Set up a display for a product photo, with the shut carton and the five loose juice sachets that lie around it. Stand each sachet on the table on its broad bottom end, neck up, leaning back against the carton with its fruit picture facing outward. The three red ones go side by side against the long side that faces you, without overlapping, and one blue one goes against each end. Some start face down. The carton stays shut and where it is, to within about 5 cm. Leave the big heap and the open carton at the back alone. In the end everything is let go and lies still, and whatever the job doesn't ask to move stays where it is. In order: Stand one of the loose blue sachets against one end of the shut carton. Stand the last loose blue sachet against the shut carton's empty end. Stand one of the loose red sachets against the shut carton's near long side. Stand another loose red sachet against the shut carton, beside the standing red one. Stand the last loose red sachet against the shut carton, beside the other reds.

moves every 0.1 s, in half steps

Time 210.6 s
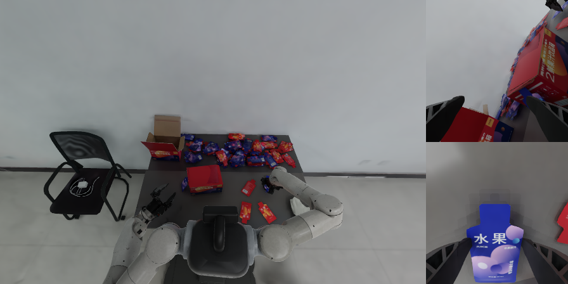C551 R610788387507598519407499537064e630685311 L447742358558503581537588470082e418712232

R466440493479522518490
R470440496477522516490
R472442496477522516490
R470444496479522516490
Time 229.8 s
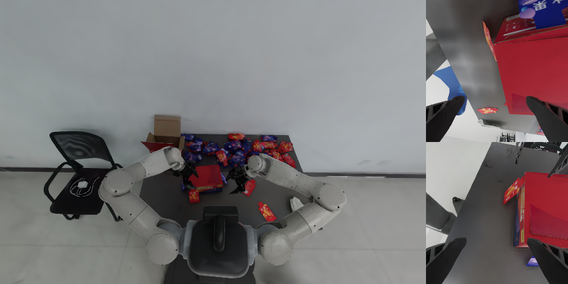C551 R531738360444582487474498597081e624668317 L485747370552584486506513599082e414658321

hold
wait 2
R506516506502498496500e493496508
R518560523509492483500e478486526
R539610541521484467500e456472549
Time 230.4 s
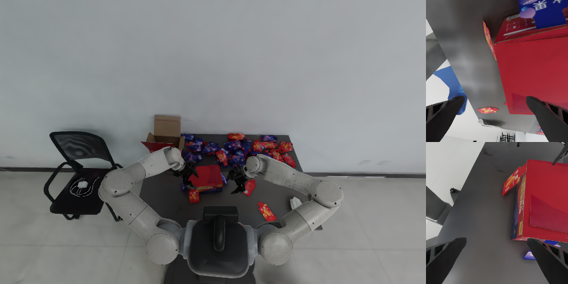C551 R534747364453587490469494595081e620666321 L485747370552584486506513599082e413658321

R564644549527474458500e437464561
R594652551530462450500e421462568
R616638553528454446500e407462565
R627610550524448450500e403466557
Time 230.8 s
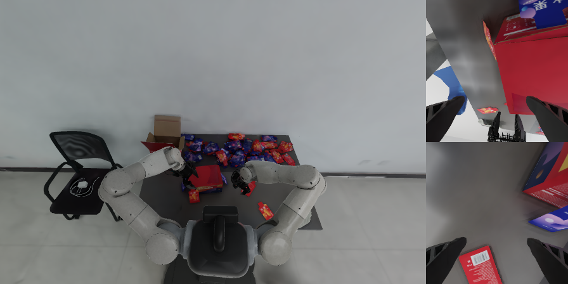C551 R554776375487599503439490578081e604658333 L485747370552584486506513599082e413658321

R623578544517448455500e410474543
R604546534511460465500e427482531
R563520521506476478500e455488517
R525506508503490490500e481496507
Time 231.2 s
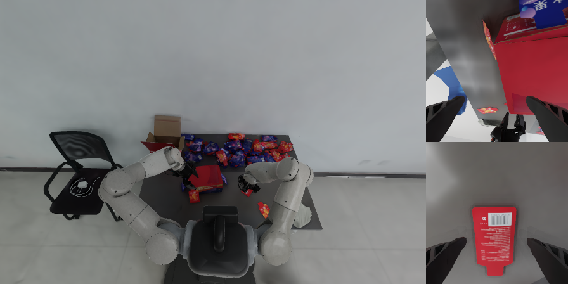C551 R572785381507599510420500560081e591655339 L485747370552584486506513599082e413658321

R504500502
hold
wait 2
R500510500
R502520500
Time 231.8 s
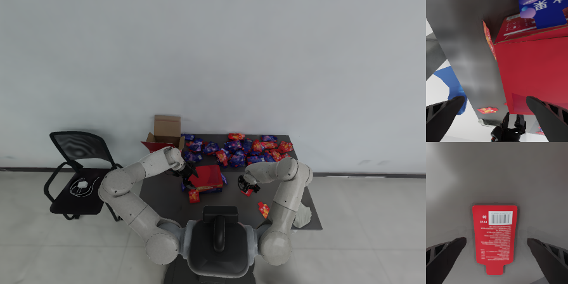C551 R572786382507599510420500559081e591655340 L485747370552584486506513599082e413658321

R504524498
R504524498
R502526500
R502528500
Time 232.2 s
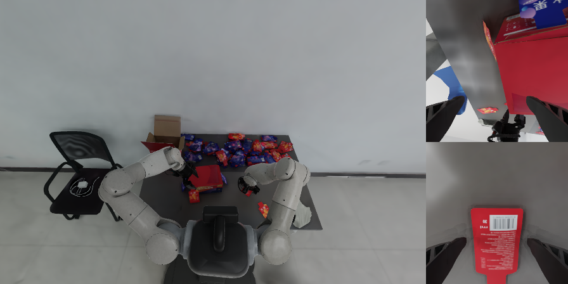C551 R573790382507599510420500559081e590658342 L485747370552584486506513599082e413658321

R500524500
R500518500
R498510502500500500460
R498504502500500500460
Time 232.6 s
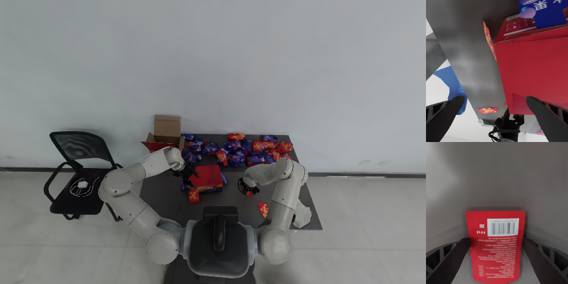C551 R573794382508599510420500560066e590661343 L485747370552584486506513599082e413658321

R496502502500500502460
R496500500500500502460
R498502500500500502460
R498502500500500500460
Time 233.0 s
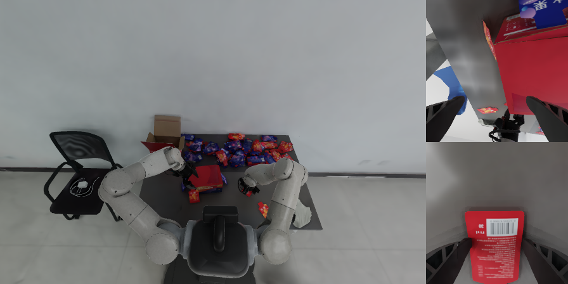C551 R573793382508599510420500559064e590660343 L485747370552584486506513599082e413658321

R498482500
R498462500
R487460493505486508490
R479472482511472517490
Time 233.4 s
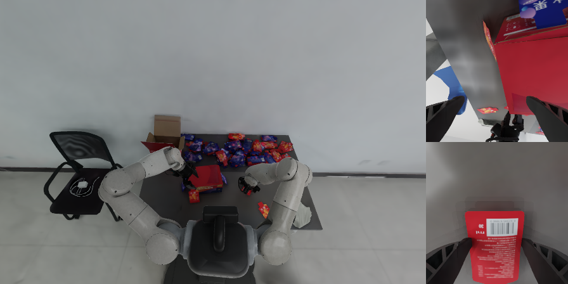C551 R571787381503599514415495553064e592656339 L485747370552584486506513599082e413658321

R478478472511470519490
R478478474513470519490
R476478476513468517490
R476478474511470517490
